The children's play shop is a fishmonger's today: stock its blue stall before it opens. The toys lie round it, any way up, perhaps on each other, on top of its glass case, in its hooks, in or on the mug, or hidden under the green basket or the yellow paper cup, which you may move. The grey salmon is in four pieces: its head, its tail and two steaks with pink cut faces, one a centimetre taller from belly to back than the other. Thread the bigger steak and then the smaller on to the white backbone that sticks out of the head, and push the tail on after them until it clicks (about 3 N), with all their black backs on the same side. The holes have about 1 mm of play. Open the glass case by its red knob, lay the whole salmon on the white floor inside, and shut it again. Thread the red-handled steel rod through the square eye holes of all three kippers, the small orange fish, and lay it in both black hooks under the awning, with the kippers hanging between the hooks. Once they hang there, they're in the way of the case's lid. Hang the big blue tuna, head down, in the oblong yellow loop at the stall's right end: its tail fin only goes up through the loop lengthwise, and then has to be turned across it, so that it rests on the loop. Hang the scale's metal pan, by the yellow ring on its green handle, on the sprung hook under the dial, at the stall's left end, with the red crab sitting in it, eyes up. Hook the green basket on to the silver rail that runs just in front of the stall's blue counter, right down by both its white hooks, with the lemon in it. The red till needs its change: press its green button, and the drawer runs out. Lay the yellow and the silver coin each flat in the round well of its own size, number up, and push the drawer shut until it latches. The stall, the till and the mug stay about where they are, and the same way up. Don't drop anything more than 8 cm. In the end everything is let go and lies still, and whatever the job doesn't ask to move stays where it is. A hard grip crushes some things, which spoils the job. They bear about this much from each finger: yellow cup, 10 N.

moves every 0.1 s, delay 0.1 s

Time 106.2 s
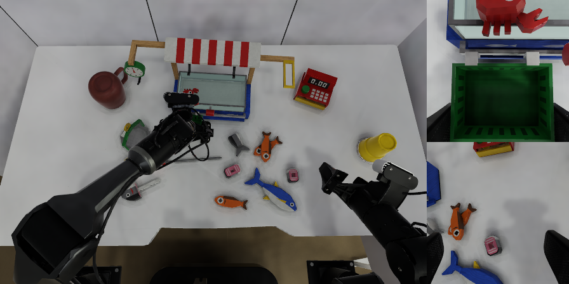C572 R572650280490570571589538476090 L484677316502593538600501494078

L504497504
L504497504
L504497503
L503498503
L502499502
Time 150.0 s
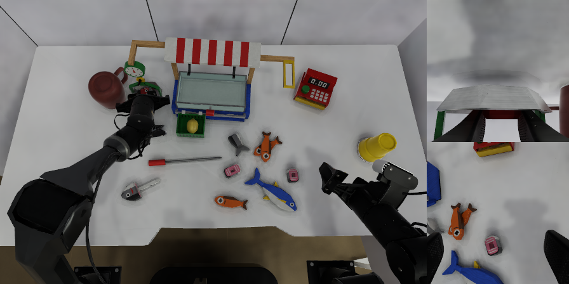C572 R572650280490569571589538476090 L451682348485562577402499481032

hold
hold
hold
hold
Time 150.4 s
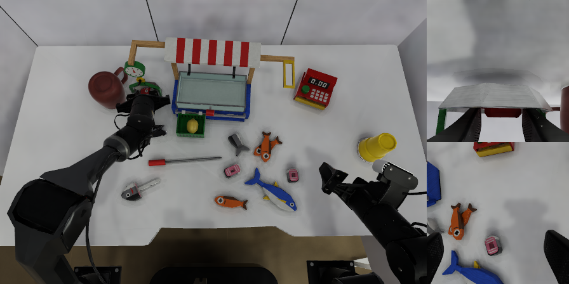C572 R572650280490569571589538476090 L451682348485562577402500481035

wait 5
L502492489
L504485479
L504479469500498498500
L503477464499496495500
L498480463499491490500
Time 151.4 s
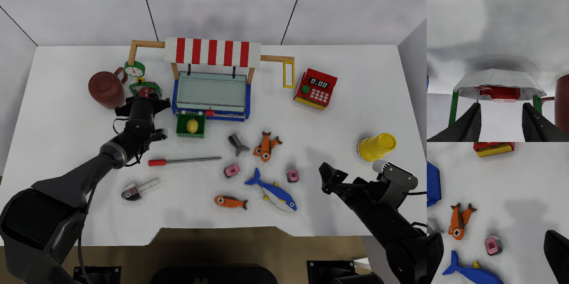C572 R572650280490569571589538476090 L453676341486562578402503480035

L494482463499487486500
L491486465499485483500
L490487466499484481500
L490488467499483480500
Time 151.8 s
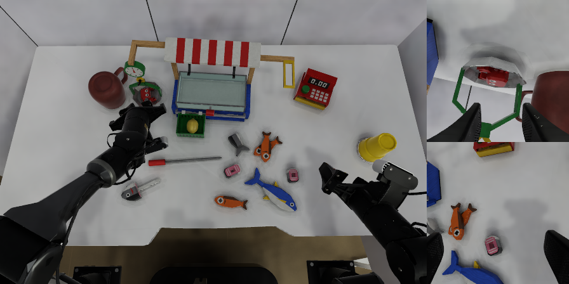C572 R572650280490569571589538476090 L452671332487564576406517469035

L491489468499483480500
L491491469499483480500
L490492470499483480500
L490492472499483480500
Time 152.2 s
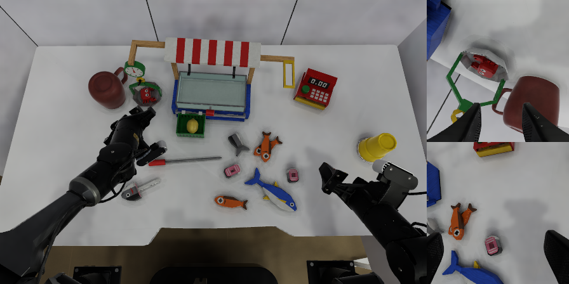C572 R572650280490569571589538476090 L449666321488566574422539452035

L490493473498483480500
L490493474498484480500
L489494474498484480500
R496503498498493497500 L489495475498483480500
